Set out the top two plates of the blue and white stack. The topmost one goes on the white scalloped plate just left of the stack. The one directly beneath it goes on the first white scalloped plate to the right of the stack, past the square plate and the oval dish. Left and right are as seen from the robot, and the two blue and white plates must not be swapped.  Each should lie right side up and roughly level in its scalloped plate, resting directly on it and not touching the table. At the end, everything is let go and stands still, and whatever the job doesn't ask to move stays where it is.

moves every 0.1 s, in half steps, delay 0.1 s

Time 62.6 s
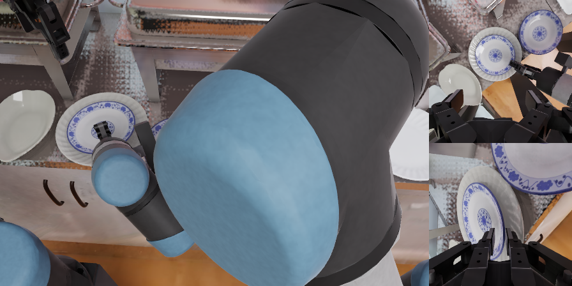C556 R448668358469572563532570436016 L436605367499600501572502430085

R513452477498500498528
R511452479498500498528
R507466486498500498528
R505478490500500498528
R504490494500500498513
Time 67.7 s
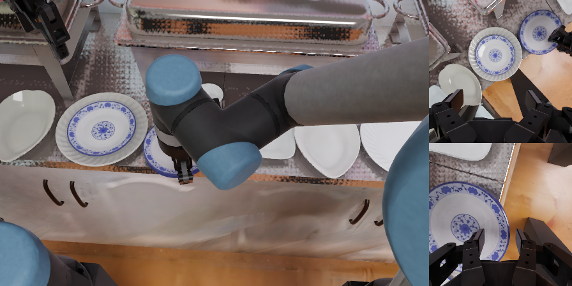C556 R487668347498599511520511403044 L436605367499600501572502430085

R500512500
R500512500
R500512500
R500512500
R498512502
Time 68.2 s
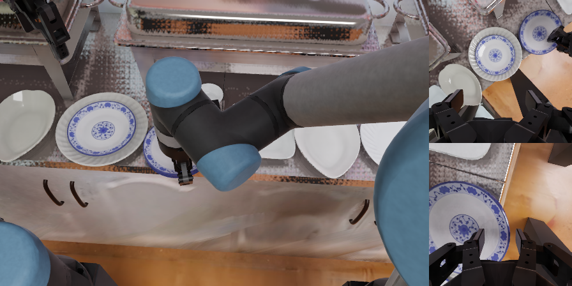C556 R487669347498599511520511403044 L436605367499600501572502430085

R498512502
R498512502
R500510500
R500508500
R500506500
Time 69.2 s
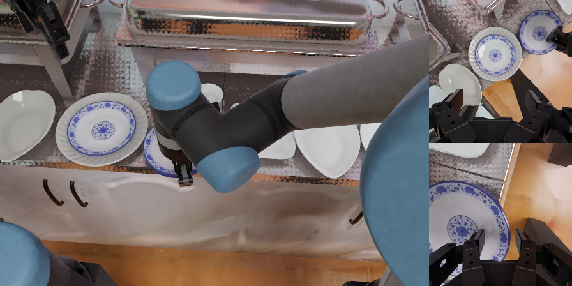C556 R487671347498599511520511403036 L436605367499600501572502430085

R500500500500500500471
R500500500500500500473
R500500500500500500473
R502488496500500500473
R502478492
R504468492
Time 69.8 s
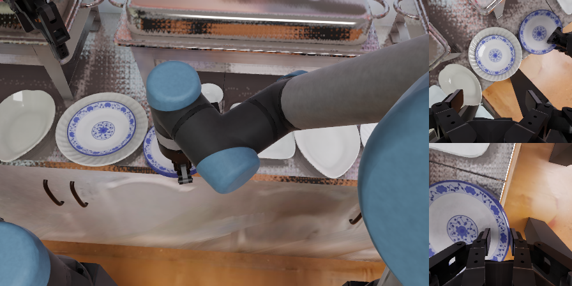C556 R487671347498599511520512403026 L436605367499600501572502430085

R502462492
R502458494514500503475
R500456494530500506476
R500456496547500510477
R500456496557500511479
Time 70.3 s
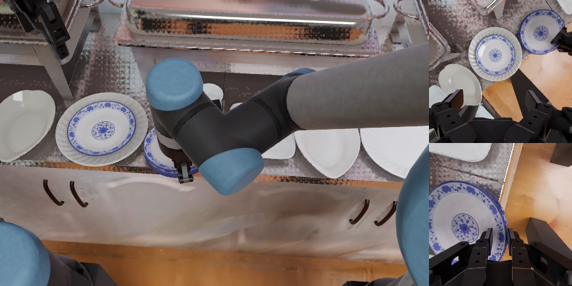C556 R487666346497599516520516403019 L436605367499600501572502430085

R500454498563500513482
R498454500567500515484
R498448500569500514486
R498444500569500516488
R500432498569500514490
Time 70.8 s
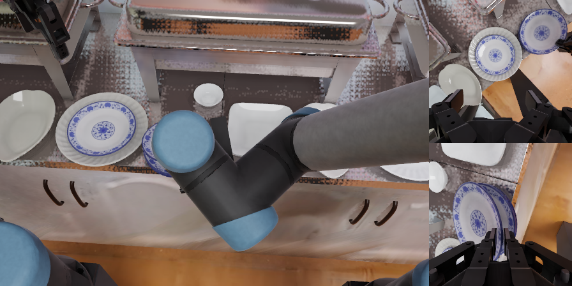C556 R487660346491588547518547414009 L436605367499600501572502430085

R502420498569500514491
R523414477551502511493
R546410456534502508495
R544430458520500505495
R534450466510500503495
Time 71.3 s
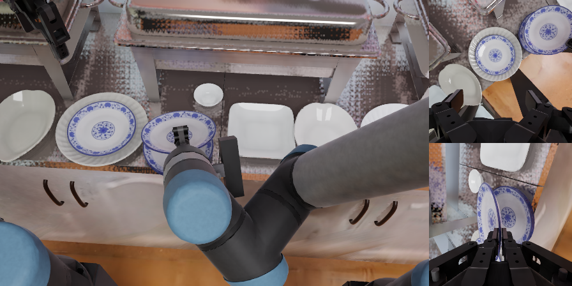C556 R489650344486570570514572432005 L436605367499600501572502430085

R521468481
R509482489
R504488496
R502492498
R500494498
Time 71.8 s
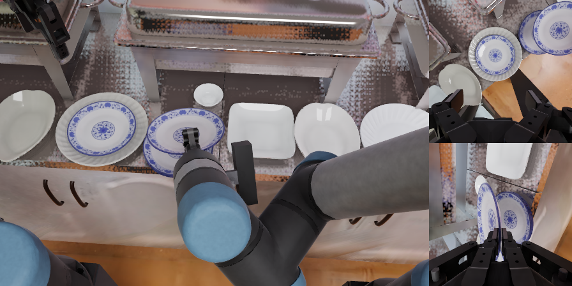C556 R492645341485567573513574434005 L436605367499600501572502430085

R500496500
hold
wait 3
R512504509500506500495
R552510531498524500495
R609518558496548500495
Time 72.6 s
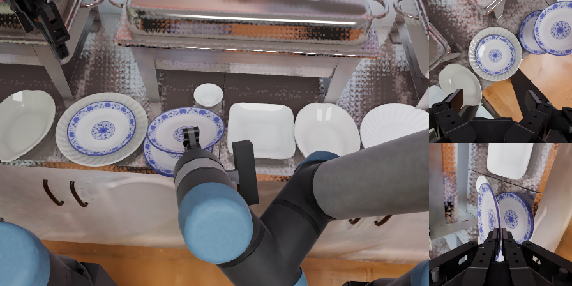C556 R493644341486567573513574434005 L436605367499600501572502430085

R679528585492578500495
R745534595492604500495
R708526575494588500495
R746528563496602500495
R770528540500614500495
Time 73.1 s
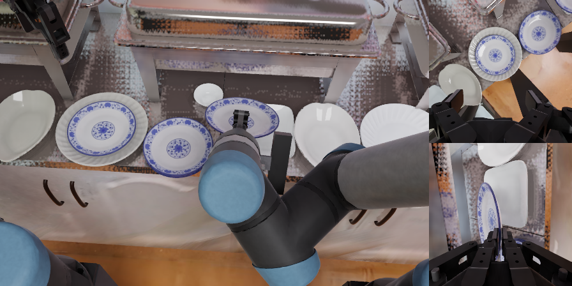C556 R518648353513569571487572432005 L436605367499600501572502430085

R720522525500592500495
R743520504504602498495
R745518481506604496495
R746516461506606494495
R724512450506598492495
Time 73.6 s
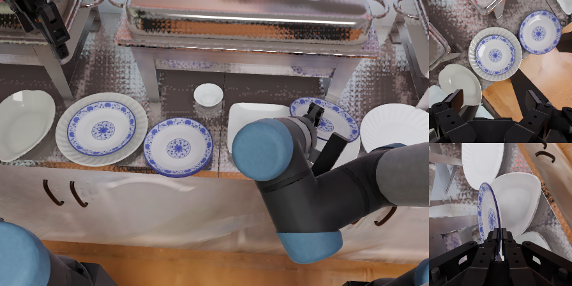C556 R554652356547569555455573448005 L436605367499600501572502430085

R672510451506578494495
R612506462504552494495
R565504477502530496495
R533502486502516498495
R518500493500508500495
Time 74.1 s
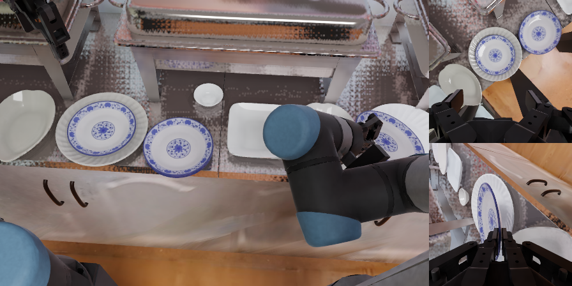C556 R578653351567566535442575469005 L436605367499600501572502430085

R508500496
R506500498
hold
hold
hold
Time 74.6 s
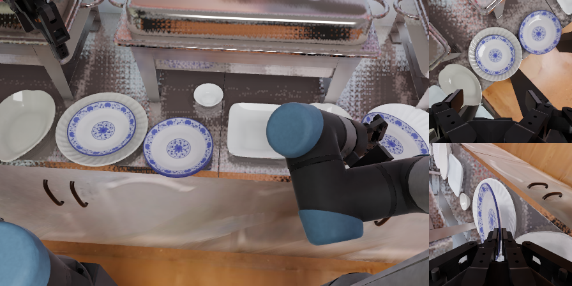C556 R580653350567566533441575471005 L436605367499600501572502430085

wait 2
R506504508
R517508513
R525512519
R531516522
R535518526
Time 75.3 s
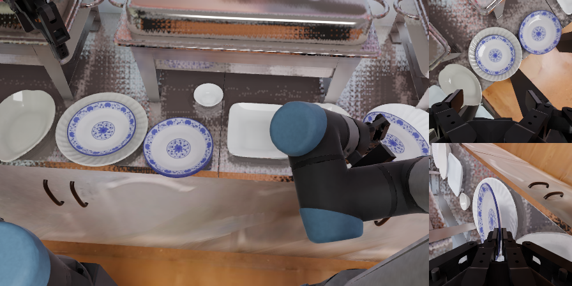C556 R581654351567566533441575471005 L436605367499600501572502430085

R529514521
R531516522
R531516522
R533516524
R535518524
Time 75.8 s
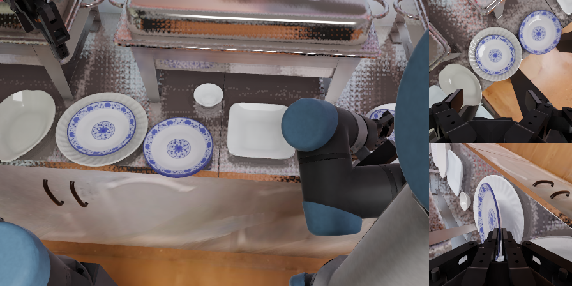C556 R586656355567566533441575471005 L436605367499600501572502430085

R537518526
R531516520
R529518521
R527518519
R525520519
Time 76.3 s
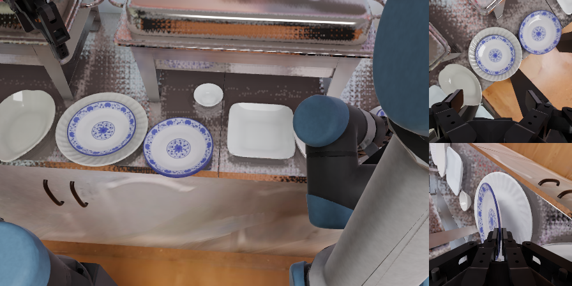C556 R591658358567566533441575471005 L436605367499600501572502430085

R523520519502500498495
R523518519
R517514515
R513516511
R506518508
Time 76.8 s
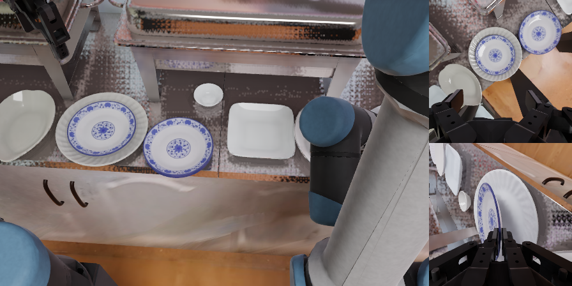C556 R594661360568565534441576471005 L436605367499600501572502430085

R504520506
R502520504498500502495
R500520504
R500518502
R500516502
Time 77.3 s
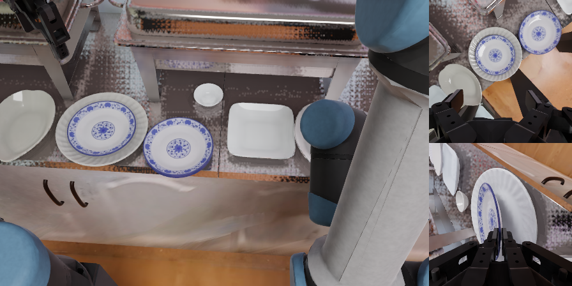C556 R595663361567566534441575471005 L436605367499600501572502430085

R498514502
R498514502498500504495
R498514502
R496514500496500506495
R496514500496500506495
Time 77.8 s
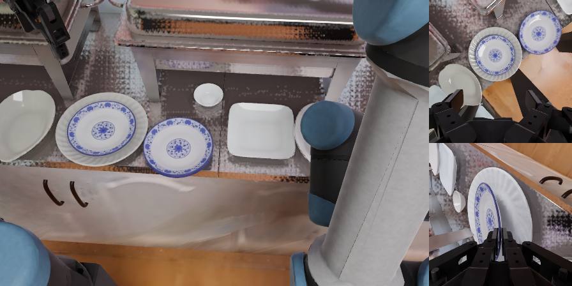C556 R595665361567567533440575471005 L436605367499600501572502430085

R496514500496500506495
R498512500496500506494
R498510500
R498510500
R498510500498500504494
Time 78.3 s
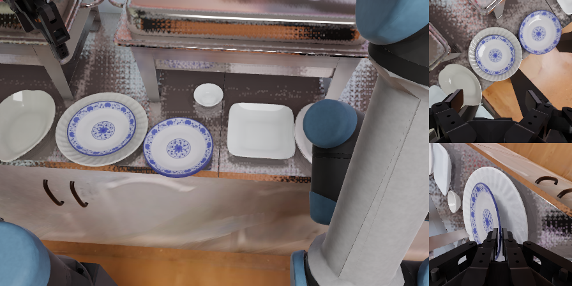C556 R595667361565569532438572469006 L436605367499600501572502430085

R496510500498500504494
R496512498496500506494
R496512498496500506494
R496512498496500506494
R498510498
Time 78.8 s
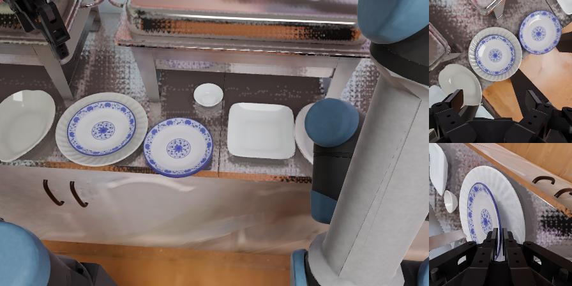C556 R594668361563571532437571469006 L436605367499600501572502430085

R498508498
R498506498
R498504498
hold
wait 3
R500502500498500500514
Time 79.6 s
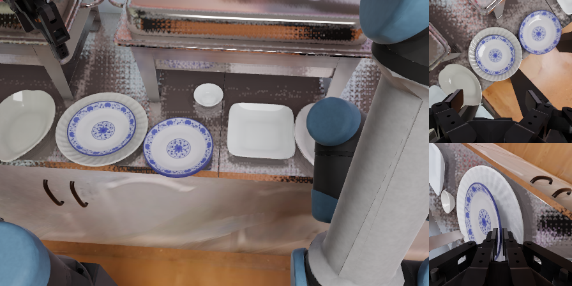C556 R594669361562572531436570468007 L436605367499600501572502430085

R500502500500500500509
R500502500500500500509
R500502500500500500509
hold
hold
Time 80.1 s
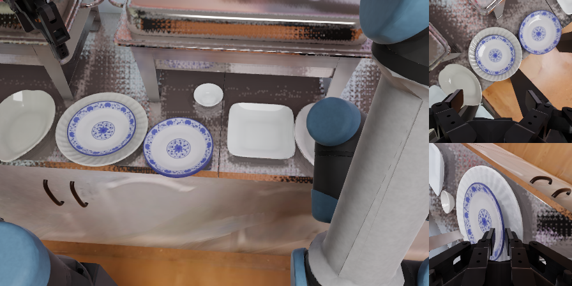C556 R594669361562572531435569468016 L436605367499600501572502430085

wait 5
R490490495
R480482491
R475466487
R473452487
R469428484500500500540
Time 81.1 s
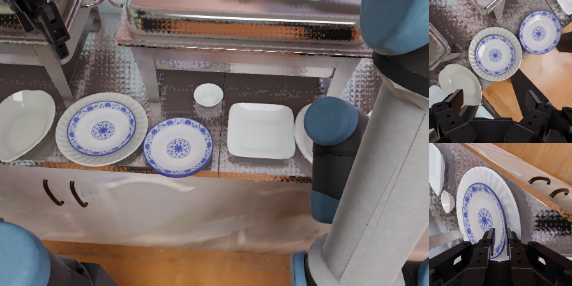C556 R592667360562572531435569468016 L436605367499600501572502430085

R463408482500500500540
R459390480500500500540
R457380480500500500540
R467404484500500500540
R477432487502500500540
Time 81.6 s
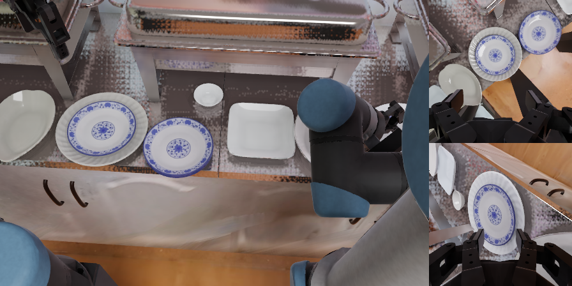C556 R587654357562572530435569468050 L436605367499600501572502430085

R486458493502498500529
R492478496502498500528
R496488500502498500516
R498492502
R498494502
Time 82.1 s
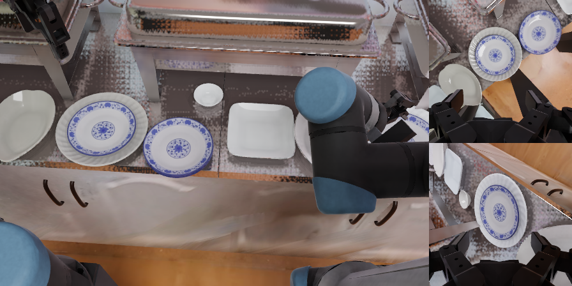C556 R585648356562572531435569468085 L436605367499600501572502430085

hold
hold
hold
hold
hold
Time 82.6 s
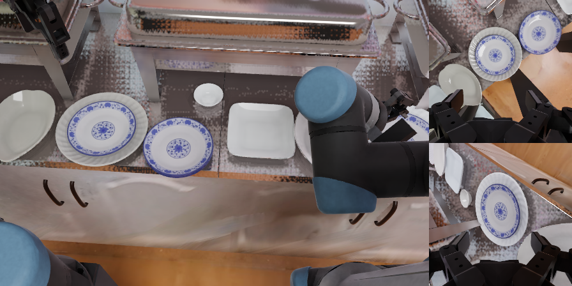C556 R585647356562572532436569468084 L436605367499600501572502430085

hold
hold
hold
hold
hold
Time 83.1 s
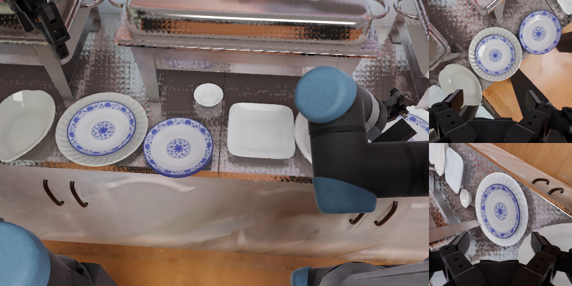C556 R585647356562572532436569468084 L436605367499600501572502430085

hold
hold
hold
hold
hold
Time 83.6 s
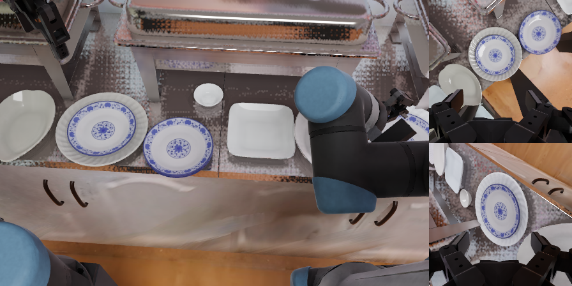C556 R585647356562572532436569468084 L436605367499600501572502430085

done
